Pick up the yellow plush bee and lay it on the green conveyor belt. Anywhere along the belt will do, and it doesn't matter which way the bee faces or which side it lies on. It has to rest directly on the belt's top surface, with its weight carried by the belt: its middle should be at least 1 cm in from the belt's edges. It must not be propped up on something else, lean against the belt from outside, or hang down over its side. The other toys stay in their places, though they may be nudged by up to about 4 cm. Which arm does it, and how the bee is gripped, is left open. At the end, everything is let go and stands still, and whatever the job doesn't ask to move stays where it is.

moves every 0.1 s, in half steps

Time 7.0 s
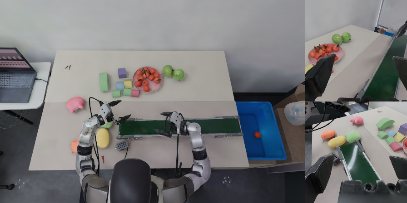C566 R508718316411534530536513592084e558713261 L473709332583514554555497417085e428720266

L482510487495492503500
L466518474491486505500
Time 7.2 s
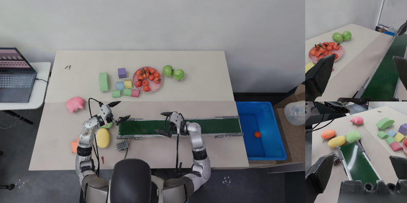C566 R508718316411534530536513592084e558713261 L471711331581516556557496418085e427721264

L450524461486478508500
L444522458486474508500
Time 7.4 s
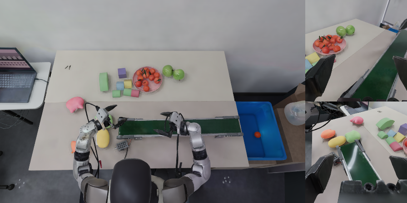C566 R508718316411534530536513592084e558713261 L466714328577521561563493422085e426722260

L453516464489478506500
L453518466488476508500
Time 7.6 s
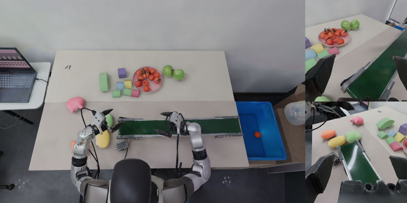C566 R508718316411534530536513592084e558713261 L462716324572525565568492427085e424723255

L446526462486474510500
L457524468488478508500
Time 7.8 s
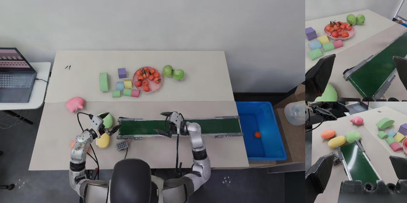C566 R508718316411534530536513592084e558713261 L458718321566530569574491433085e423724251

L456524470486476508500
L453532466484472509500
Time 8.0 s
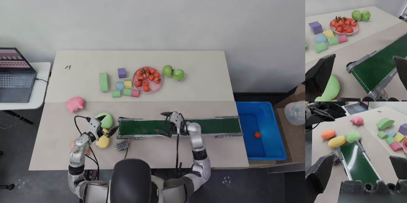C566 R508718316411534530536513592084e558713261 L454720319560534572579490439085e423724248

L448544459478468512500
L450542461480466513500
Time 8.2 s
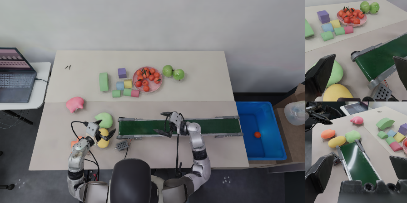C566 R508718316411534530536513592084e558713261 L450724315552541575585489448085e424725244

L453544466478466512500
L455548466478464512500
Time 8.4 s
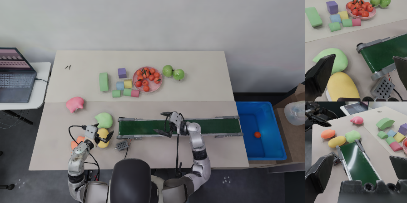C566 R508718316411534530536513592084e558713261 L446728313542547578590490458085e425726242

L461552469476464512500
L465554470476464512500e516514487
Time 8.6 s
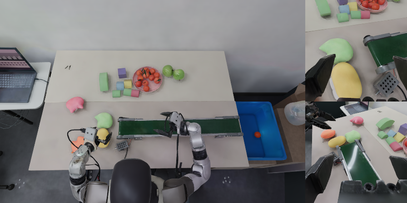C566 R508718316411534530536513592084e558713261 L443732311531553579595490469085e427728241

L470554473475466514500e521514495
L480550474478472512500
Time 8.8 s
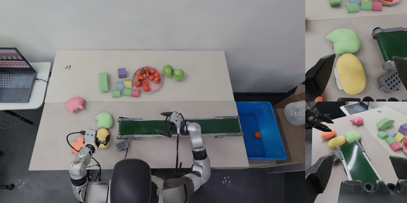C566 R508718316411534530536513592084e558713261 L441736309521559578598492479085e429729241

L487538482482480509500
L489534484485482508500
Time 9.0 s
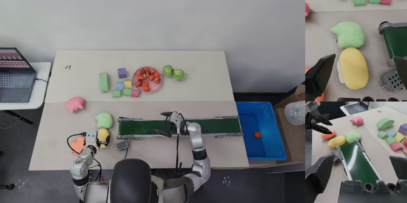C566 R508718316411534530536513592084e558713261 L439739308514563577599495486085e431730241

L494532487485484506500
L498532489485486504500
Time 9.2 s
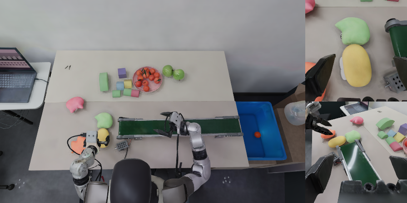C566 R508718316411534530536513592084e558713261 L438741308508566575600496493085e431731241

L504528490488490502500
L504524490489492502500
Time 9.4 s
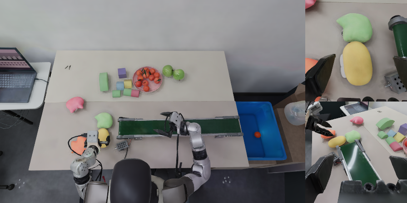C566 R508718316411534530536513592084e558713261 L438743307505567574600497497085e432731242

L504522490489492502500
L503524492489492504500
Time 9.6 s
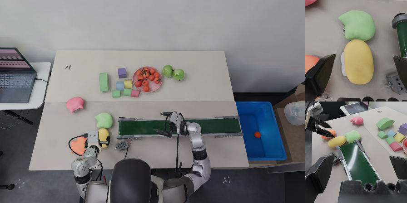C566 R508718316411534530536513592084e558713261 L437744307501569572600498500085e433732242

L505524493489492502500
L505520493491496503500e495498493
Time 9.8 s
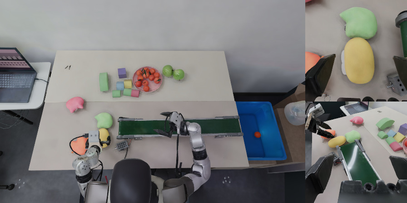C566 R508718316411534530536513592084e558713261 L437745307498571571600499503085e434732242

L505512493494500501500e489496492
L507508495
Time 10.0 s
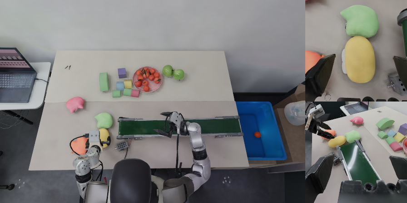C566 R508718316411534530536513592084e558713261 L437746307498571570600500503085e433731242

L507506495
L505506495
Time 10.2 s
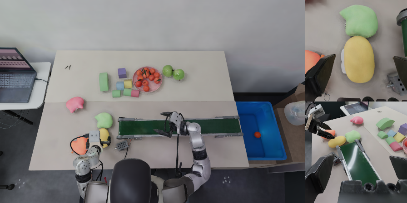C566 R508718316411534530536513592084e558713261 L438746307498571570600500503085e433731242

L503506494
L503506496
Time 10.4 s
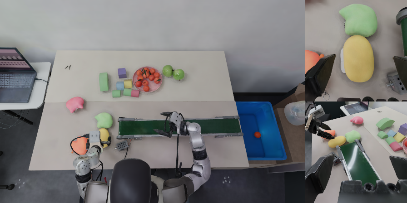C566 R508718316411534530536513592084e558713261 L438746307498572570600500503085e433731242

L502504498
hold
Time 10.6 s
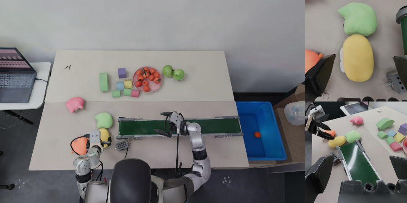C566 R508718316411534530536513592084e558713261 L438747306499572569600499503085e433731241

hold
hold
L495518507494496499500
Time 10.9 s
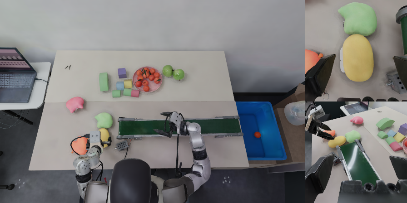C566 R508718316411534530536513592084e558713261 L438747306499572569600499503085e433731242

L492536513486492500500
L485558518476486498500
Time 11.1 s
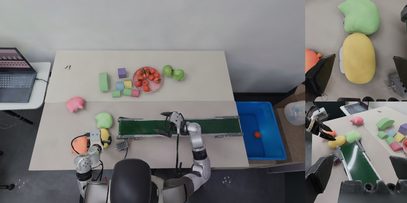C566 R508718316411534530536513592084e558713261 L438749307498574567600499504085e433731243

L485574518470482497500e493492529
L488556510478486498500e483490515
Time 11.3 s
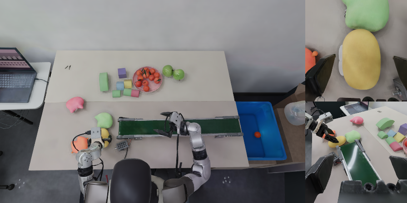C566 R508718316411534530536513592084e558713261 L436757309495581558599499510085e433731246

L495548507484492499500
L505544509489498496500
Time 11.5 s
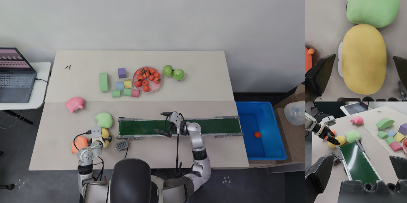C566 R508718316411534530536513592084e558713261 L436761310495584554599499512085e431730246

L499538508492498499500
L495528505e485492495
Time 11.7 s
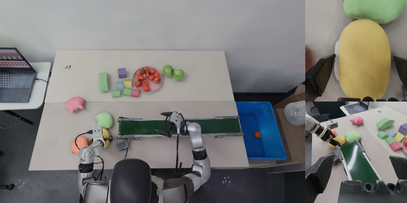C566 R508718316411534530536513592084e558713261 L436764310495585552599498513085e431730247

L497516506e485492493
L499512504
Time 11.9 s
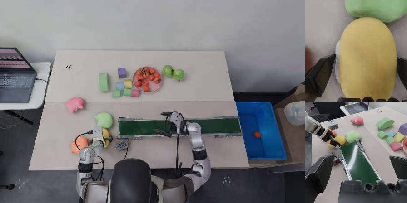C566 R508718316411534530536513592084e558713261 L436766310494586551599499513085e429729246

L503504505502500498478
L497500504502500502478
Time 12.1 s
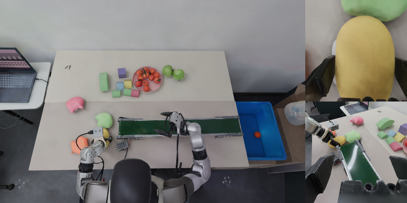C566 R508718316411534530536513592084e558713261 L436767310495586552599498513071e429729246

L496498501502500502488
L496496501
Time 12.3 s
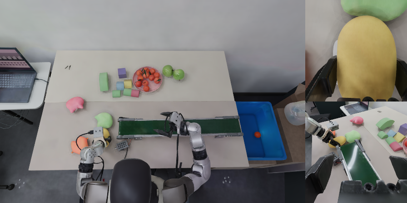C566 R508718316411534530536513592084e558713261 L436767310495585552599498513065e429729246

L495496503
L495496503
L497496504
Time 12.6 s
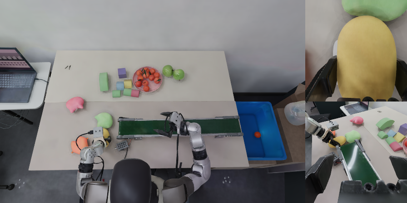C566 R508718316411534530536513592084e558713261 L436767310495585552599499513065e429729246

L498478502506502501500
L500460502508506501500
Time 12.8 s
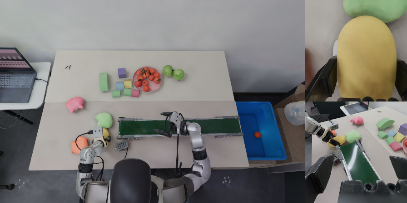C566 R508718316411534530536513592084e558713261 L436765310494585553599500512065e429729246

L508428503514512500500
L516406503518516499500
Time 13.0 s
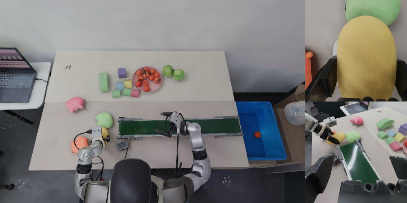C566 R508718316411534530536513592084e558713261 L436759311495582557600500509065e428728246

L524400502520520499500
L528406501520520499500e459468501
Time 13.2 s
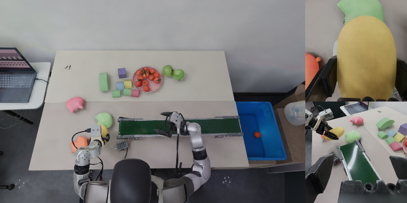C566 R508718316411534530536513592084e558713261 L437750311497578562600501503065e426727247

L522442500512514498500e464472498
L518476499505506495500
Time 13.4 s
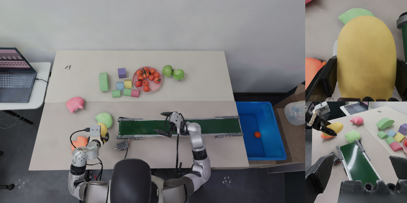C566 R508718316411534530536513592084e558713261 L438744311499576565600502499065e423724247

L517500497499502492500
L506502499
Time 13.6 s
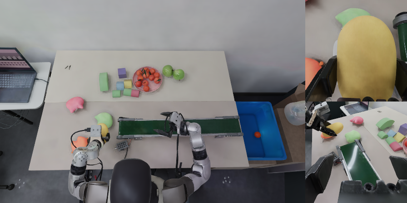C566 R508718316411534530536513592084e558713261 L439744311500576566600501499065e423724247

L504502499
L504502499
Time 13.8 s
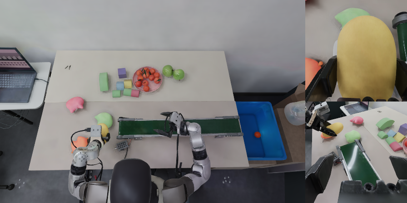C566 R508718316411534530536513592084e558713261 L439744311501576565600500499065e423724247

hold
L516496503502510498495
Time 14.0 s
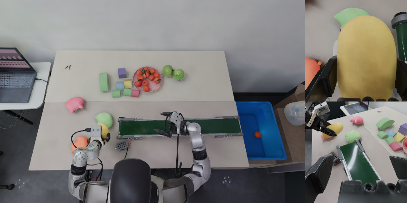C566 R508718316411534530536513592084e558713261 L440744311502576565600499498064e423724247

L529490507504518501495
L551484513506532503495
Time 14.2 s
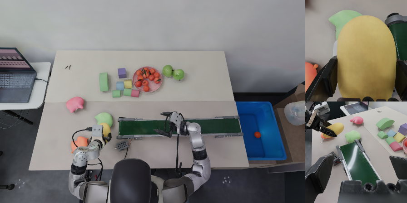C566 R508718316411534530536513592084e558713261 L443743312507574566600498492062e423724248

L568482516508540503495e486478532
L576484517505544505495e485472540
